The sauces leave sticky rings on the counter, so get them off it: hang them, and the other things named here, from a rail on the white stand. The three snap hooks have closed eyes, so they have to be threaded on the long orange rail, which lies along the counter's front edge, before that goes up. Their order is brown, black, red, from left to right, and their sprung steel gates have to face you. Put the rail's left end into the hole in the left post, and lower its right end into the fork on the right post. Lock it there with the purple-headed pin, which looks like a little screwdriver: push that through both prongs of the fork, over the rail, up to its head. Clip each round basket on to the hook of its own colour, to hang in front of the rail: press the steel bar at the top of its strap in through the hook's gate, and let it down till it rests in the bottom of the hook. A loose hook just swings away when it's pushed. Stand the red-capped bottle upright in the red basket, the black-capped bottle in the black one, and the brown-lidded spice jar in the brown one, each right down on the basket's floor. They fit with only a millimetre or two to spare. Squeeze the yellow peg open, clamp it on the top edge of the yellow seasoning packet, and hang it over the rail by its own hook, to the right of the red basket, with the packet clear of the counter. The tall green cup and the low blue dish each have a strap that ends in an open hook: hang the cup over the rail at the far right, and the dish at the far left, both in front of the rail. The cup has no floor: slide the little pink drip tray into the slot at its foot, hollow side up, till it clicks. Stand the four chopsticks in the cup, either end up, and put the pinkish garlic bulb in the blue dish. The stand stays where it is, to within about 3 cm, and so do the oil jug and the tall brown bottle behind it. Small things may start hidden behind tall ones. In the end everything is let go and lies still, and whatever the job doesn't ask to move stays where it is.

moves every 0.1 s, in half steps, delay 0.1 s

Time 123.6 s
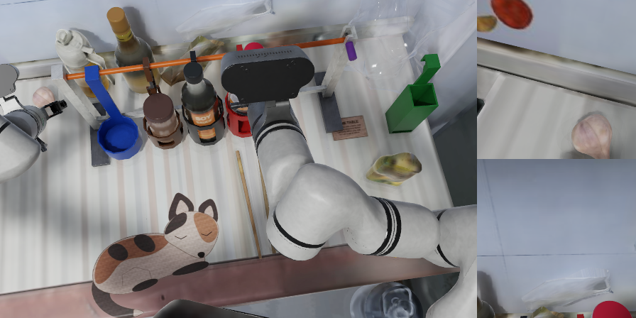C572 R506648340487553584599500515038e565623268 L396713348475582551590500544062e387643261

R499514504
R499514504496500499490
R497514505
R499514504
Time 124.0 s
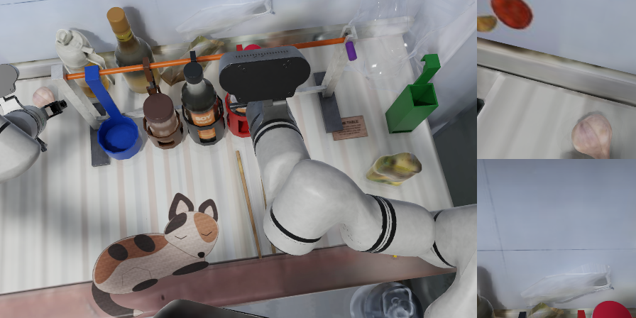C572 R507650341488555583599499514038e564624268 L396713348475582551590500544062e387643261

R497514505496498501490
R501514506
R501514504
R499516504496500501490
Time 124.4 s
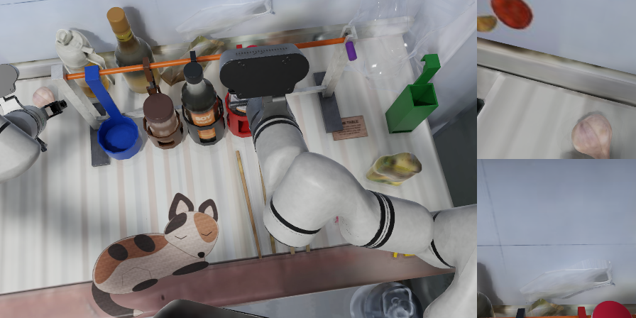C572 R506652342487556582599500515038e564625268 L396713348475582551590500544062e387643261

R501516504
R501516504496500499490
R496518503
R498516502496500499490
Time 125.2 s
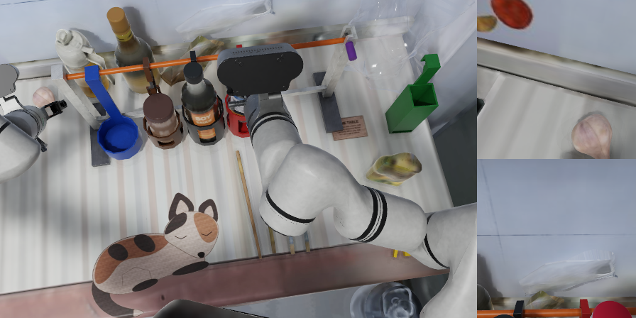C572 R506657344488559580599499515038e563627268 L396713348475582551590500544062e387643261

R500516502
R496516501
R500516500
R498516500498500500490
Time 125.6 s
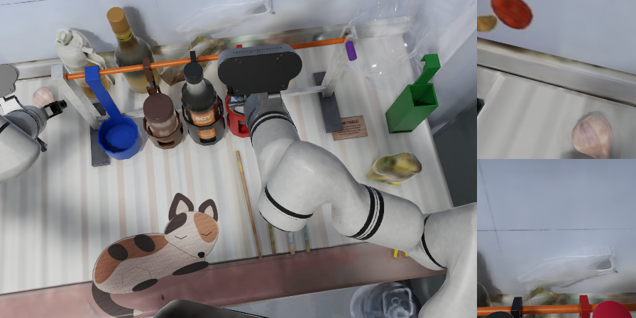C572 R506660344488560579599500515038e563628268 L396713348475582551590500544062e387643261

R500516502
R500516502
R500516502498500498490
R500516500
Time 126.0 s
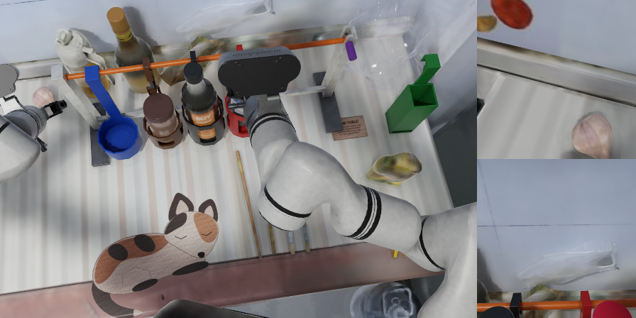C572 R506663345489561579599499515038e563629268 L396713348475582551590500544062e387643261

R498516500
R498516500498500500490
R500516500
R500516500
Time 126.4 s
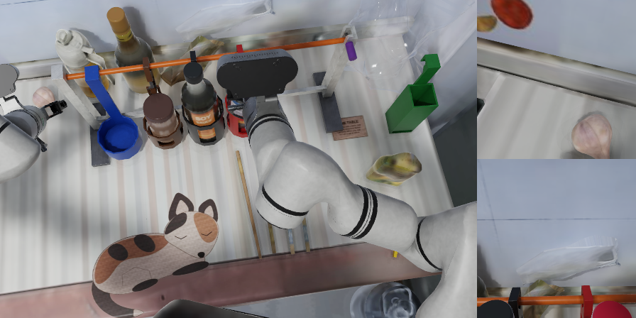C572 R506665345489561578599499515038e563631267 L396713348475582551590500544062e387643261

R500518500
R500516500
R500516500498500500490
R498516500
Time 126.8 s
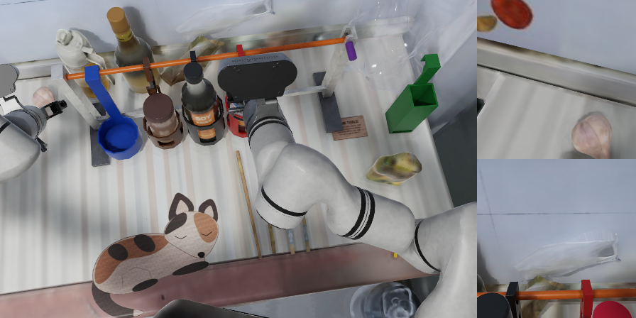C572 R506668345489562578599499515038e563632267 L396713348475582551590500544062e387643261

R498516500
R500510500
R502504500
hold
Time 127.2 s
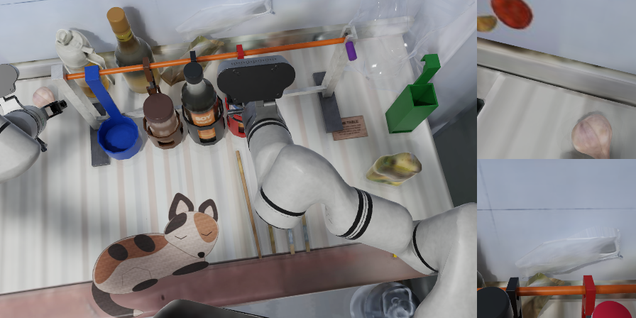C572 R506669345489562578599499515038e563633267 L396713348475582551590500544062e388643262

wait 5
R500502500498500500518 L489500524500498500500
R500502500498500500518 L477500546500494500500
R500502500498500500515 L482512553
R499506496 L487528546502498500500
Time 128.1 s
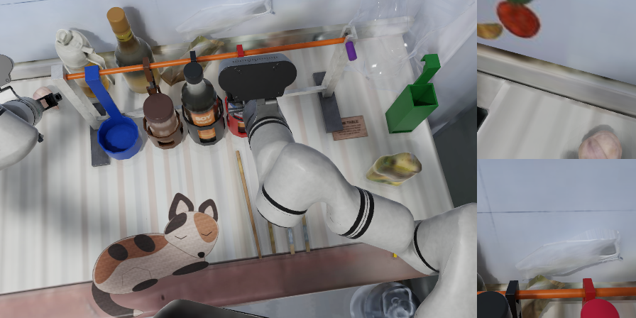C572 R506669346488561578599500515054e564633267 L392714355473582550588500547062e390644265

R503492477 L489538534
R506476457 L490538530
R530464441498500498472 L499522518500502500460
R553462433496500499472 L503506508500502500460
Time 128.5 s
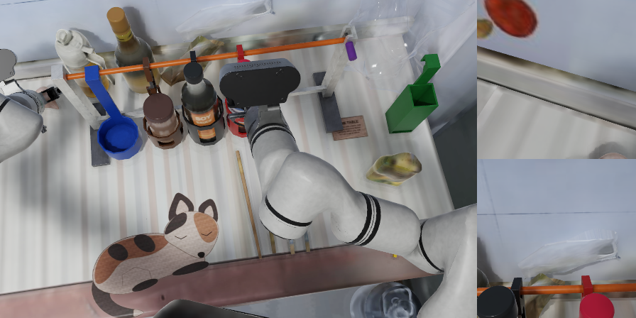C572 R508662337487561578599500516037e569631266 L390721360473583549588500548049e394646268

R594496466494504499481 L503498506502502500460
R621528500491506497500 L500498502500502500460
R634546516490508498500 L500500500500502500460
R626540517492504499500 L500498500500502502460
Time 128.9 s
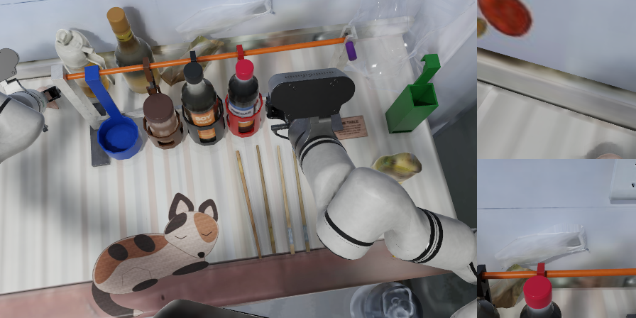C572 R531664337490564576599499514026e584632259 L391721360474583550588500547045e394645269

R627540511490504501500 L498474500
R629538509490506501500 L498450498
R630536507492506501500 L514428474502506500490
R626536505492506501500 L535420448504514499490
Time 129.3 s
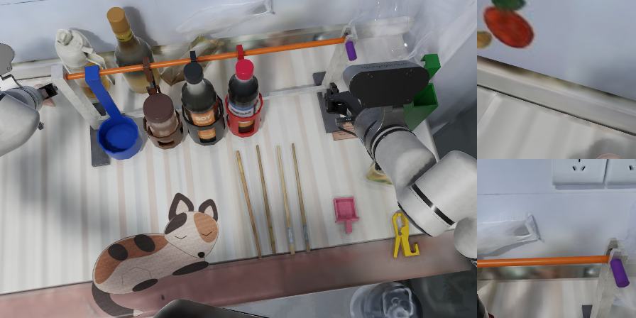C572 R553669340491566574599499513026e597635249 L393712358475582551589499545045e391643266

R628534505492506501500 L546450416504520499490
R626530505492504503500 L554476399502522502490
R628522503492504503500 L570486398498522502490
R626518501492504503500 L578478413499522504490
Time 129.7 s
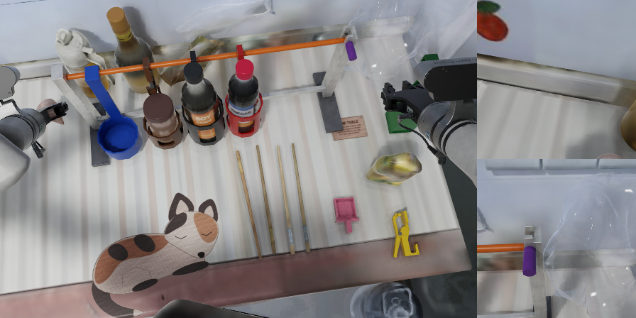C572 R579674342493569572599499511026e605636239 L406705340484582556595498531045e384638258

R610528506494504503500 L593464444498520502490
R600542509494504503500 L602456464498520500490
R556552510495504505500 L613452499500518502490
R518554511497502507500 L614460515498514502490e565482597
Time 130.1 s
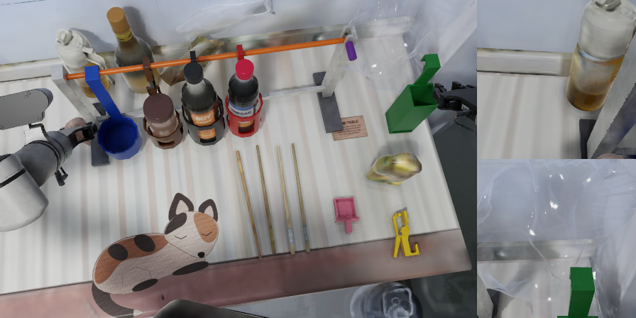C572 R600679344495571571600499508026e607636235 L426697332490582556598500519045e387637262

R493538505 L582500518500510500490e550504561
R493520497 L540542512
R491508495 L510560500
R493508495 L504552499
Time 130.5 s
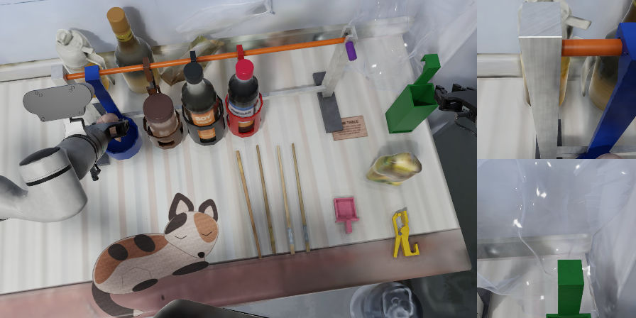C572 R600683345494571571600499509026e606638236 L437702334492582556599500514045e394640271

R493510495 L500546500
R493510497 L500546500
R493508497 L500526500
R493508497 L500510500
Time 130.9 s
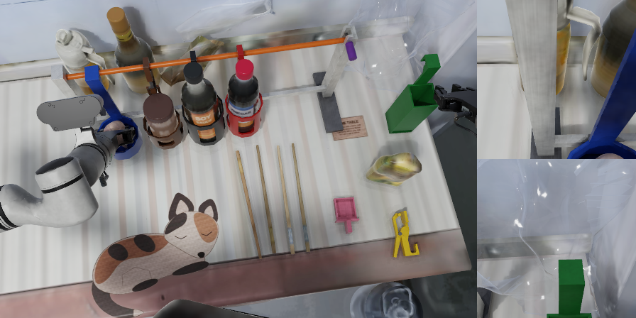C572 R600683345494571570600500509026e606638236 L437711334492583556599500514045e394644269

R493508497
R493508497
R491508497
R491508495
R491508497
R493508497
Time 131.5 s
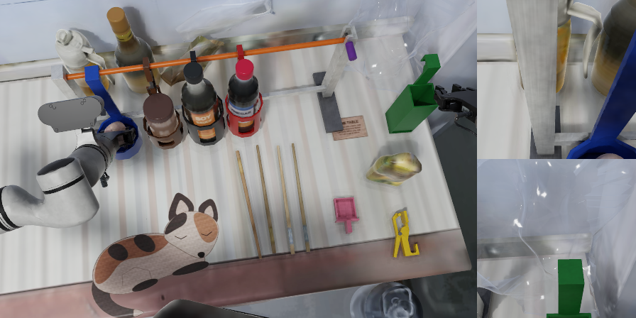C572 R600683345494571571600500509026e606638236 L437710334492582556599500514045e394645269

R493508497
R491508497
R493508497
R491508497
R491508497
R491508497
R491508497
R491508497
R495506497
R497504496
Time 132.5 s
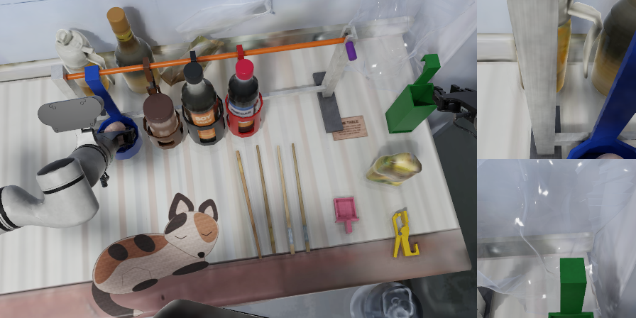C572 R599684345493571570600500509026e606638236 L437711334492582556599500514045e394645269

R498502498
hold
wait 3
R498518502 L500500500500500500514
R497532505500502500500 L500500500500500500510
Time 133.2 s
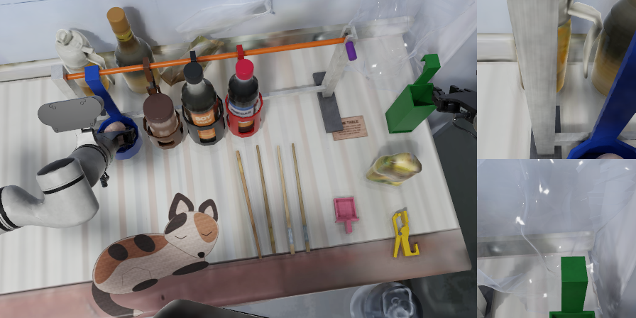C572 R599685345493571570600501509026e606639236 L437711334492582556599500514046e394644269

R497544509 L501476496500500500508
R500548510 L501452492
R501544510 L503416491502506498500
R501538508 L502398488503510495500
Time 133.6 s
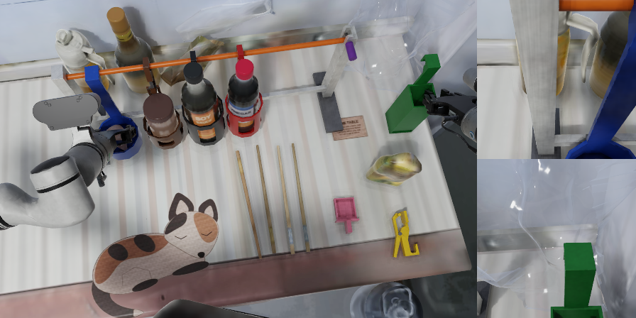C572 R598694348494571570600501509026e604643237 L438699332495583556599497512054e390640266

R501520504500502500475 L503434491508528489500
R500508500500502498475 L505478495511544482500
R502502500502500498487 L501506478513544478500
L505504469516542475500
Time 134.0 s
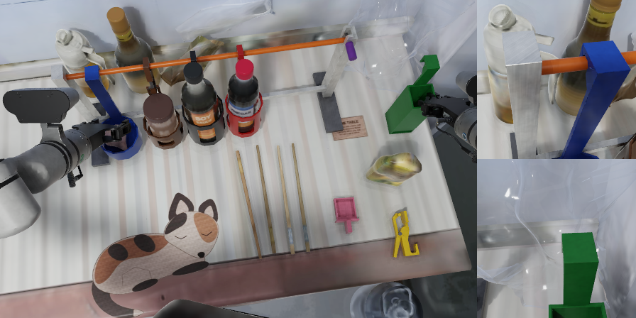C572 R598695348494571570600500508004e603644237 L440693331520576561598487484054e381634251

R502502498 L516504443521540477500
R502504498 L524498430525536478500
R502476498 L541496409527536478500
R500450498 L550492399529534479500e521510371
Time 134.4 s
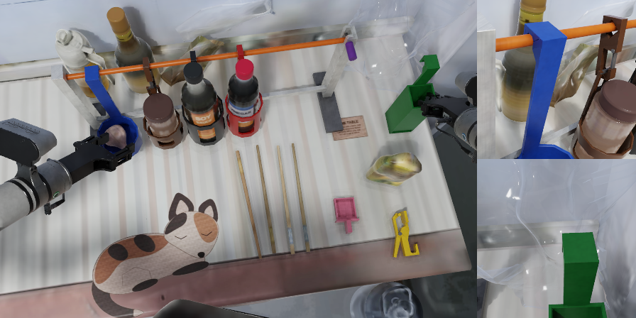C572 R598694347494572569600500508004e603643237 L448693315552559562583482448054e378635220

R459430494 L553486395534530481500e565596339
R418428490502498500498 L571478382539534478500e612642319
R388458479502492498498 L580468375545536475500e638634331
R384482471502492498498 L583456380547536475500e645606363
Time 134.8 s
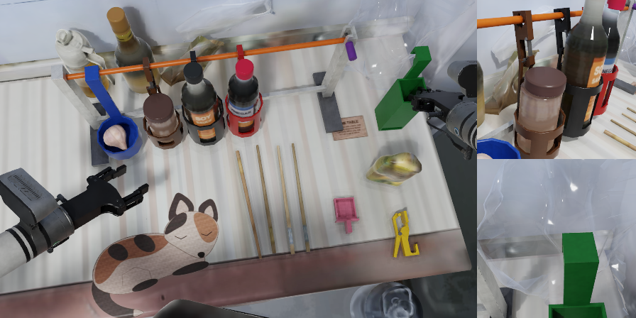C572 R584683345493571570600501508004e603640239 L457693299566545559571488430054e387644201

R374490470502492498498 L567454409537526478500e614568414
R373478477502492498498 L542470443520514485500
R381488504497490496498 L515490478509506495500
R392510524491492497498 L505496493
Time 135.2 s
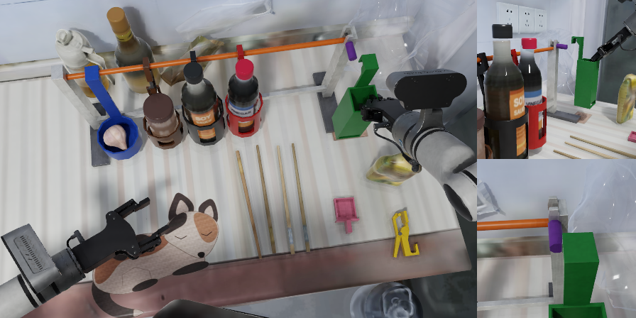C572 R557682341491573568599500514004e597640247 L466687285578527556560495420054e403654187

R431512541494496499498
R463502552
R491498536 L502498498
R492496511 L502498498
